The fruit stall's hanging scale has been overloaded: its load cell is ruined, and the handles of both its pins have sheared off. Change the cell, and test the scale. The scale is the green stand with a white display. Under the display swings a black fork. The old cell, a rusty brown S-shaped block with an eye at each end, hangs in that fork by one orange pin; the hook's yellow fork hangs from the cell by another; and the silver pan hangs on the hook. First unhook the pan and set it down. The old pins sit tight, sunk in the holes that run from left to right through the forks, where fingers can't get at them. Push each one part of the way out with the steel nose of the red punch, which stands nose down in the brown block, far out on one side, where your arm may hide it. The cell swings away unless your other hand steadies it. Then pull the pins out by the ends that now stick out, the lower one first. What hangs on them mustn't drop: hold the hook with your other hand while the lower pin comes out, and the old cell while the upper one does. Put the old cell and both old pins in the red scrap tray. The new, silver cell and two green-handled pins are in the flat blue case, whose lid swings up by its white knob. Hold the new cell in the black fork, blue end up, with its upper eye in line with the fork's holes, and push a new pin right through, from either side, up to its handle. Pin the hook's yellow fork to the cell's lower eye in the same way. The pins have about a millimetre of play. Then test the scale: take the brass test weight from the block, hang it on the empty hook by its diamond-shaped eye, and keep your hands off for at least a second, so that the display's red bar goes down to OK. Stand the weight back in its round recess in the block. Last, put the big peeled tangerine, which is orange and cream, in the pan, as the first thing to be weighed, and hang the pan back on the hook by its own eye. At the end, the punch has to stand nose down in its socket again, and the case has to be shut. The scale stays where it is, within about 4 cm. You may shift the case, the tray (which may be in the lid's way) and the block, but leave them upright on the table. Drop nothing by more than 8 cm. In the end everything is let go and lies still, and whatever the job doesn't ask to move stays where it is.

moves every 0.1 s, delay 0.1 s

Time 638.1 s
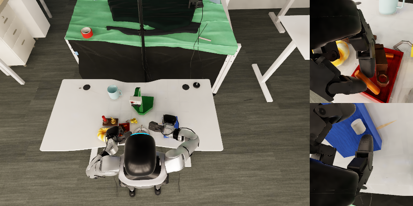C560 R517776369489599499495500600037e548722326 L447779352522598502508501400009e423736293

R501500499500500499505
hold
hold
hold
hold
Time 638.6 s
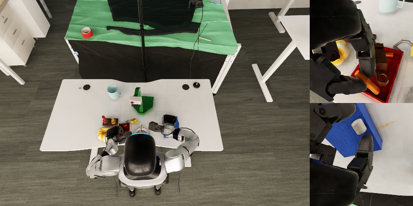C560 R517776369490600499495500600037e548722326 L447779352523597502508500400009e423736293

R500500500500500500461 L500500500500500500514
R500500500500500500461 L500500500500500500513
R500500500500500500475 L500500500500500500509
R500500500499500500487 L500500500500500500506
R500500500499500500487 L500500500500500500505
